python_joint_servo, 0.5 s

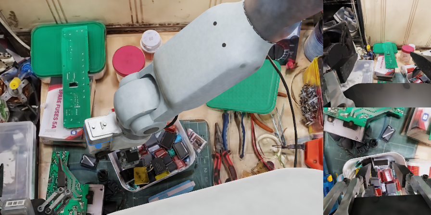R joints 33 83 -107 101 85 -31 0, 323 58 77, -1 21 -98, 100 6 0, 47. L joints 127 -77 -35 -135 -10 -7 2, 307 209 263, 96 -15 -24, -15 -99 1, 101. Camera 84 24 1069, 31 -8 -95, -25 -97 0
right.servo_j([0.567, 1.450, -1.872, 1.756, 1.486, -0.541, 0.001])
right.gripper.move(0.047)
left.servo_j([2.223, -1.340, -0.616, -2.356, -0.174, -0.117, 0.033])
left.gripper.move(0.101)

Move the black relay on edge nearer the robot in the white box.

right.servo_j([0.547, 1.466, -1.887, 1.734, 1.481, -0.526, 0.007])
right.gripper.move(0.048)
